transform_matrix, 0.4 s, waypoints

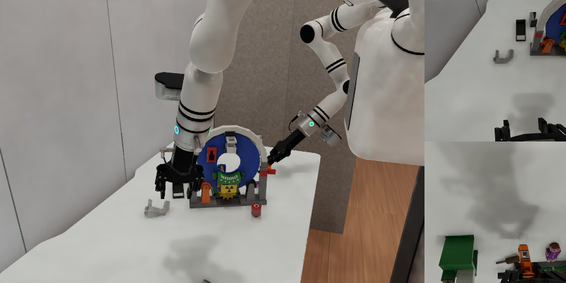R 275 -240 57, 65 30 -69, -38 92 4, 22. L 380 246 181, 32 -24 -92, -82 -55 -15, 48. Camera 117 763 515, 32 -88 -37, -94 -34 0
right matrix: -0.652 -0.385 0.653 0.275 -0.242 0.922 0.302 -0.240 -0.718 0.039 -0.695 0.057; gripper: 0.022
left matrix: 0.468 -0.825 0.318 0.380 -0.804 -0.546 -0.235 0.246 0.368 -0.145 -0.919 0.181; gripper: 0.048

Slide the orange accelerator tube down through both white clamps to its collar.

right matrix: -0.627 -0.425 0.653 0.270 -0.293 0.905 0.307 -0.238 -0.722 0.001 -0.692 0.053; gripper: 0.000
left matrix: 0.467 -0.825 0.318 0.380 -0.803 -0.546 -0.236 0.246 0.369 -0.145 -0.918 0.181
